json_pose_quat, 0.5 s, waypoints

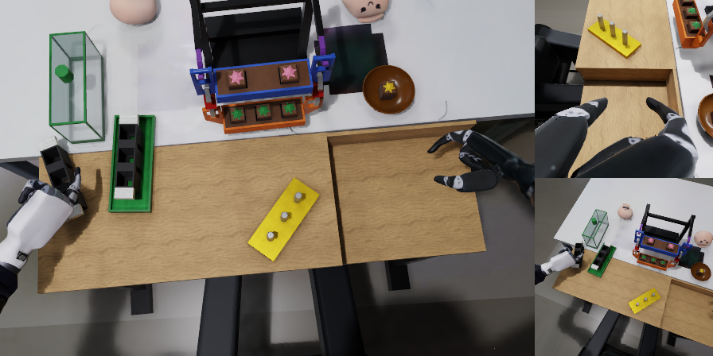R 426 -279 170, -5 74 -67, 100 5 -2, 41, tips -4 91 169, -5 150 186, -15 93 120, -33 96 122, -55 97 120. L 461 393 99, 84 25 -47, 35 -93 12, 70, tips -2 96 161, -2 188 162, 8 104 106, 27 105 107, 46 109 109. Camera 223 20 1014, 23 -2 -97, -7 -100 0
{"right": {"position": [0.426, -0.279, 0.170], "rotation": [0.302, -0.632, -0.660, -0.272], "gripper": 0.041, "thumb": [-0.004, 0.091, 0.169], "index": [-0.005, 0.150, 0.186], "middle": [-0.015, 0.093, 0.120], "ring": [-0.033, 0.096, 0.122], "little": [-0.055, 0.097, 0.120]}, "left": {"position": [0.461, 0.393, 0.099], "rotation": [0.040, -0.839, -0.184, -0.511], "gripper": 0.070, "thumb": [-0.002, 0.096, 0.161], "index": [-0.002, 0.188, 0.162], "middle": [0.008, 0.104, 0.106], "ring": [0.027, 0.105, 0.107], "little": [0.046, 0.109, 0.109]}}

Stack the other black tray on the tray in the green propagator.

{"right": {"position": [0.426, -0.279, 0.171], "rotation": [0.302, -0.632, -0.660, -0.273], "gripper": 0.046, "index": [-0.005, 0.149, 0.186]}, "left": {"position": [0.464, 0.395, 0.075], "rotation": [0.039, -0.847, -0.181, -0.499], "gripper": 0.077}}
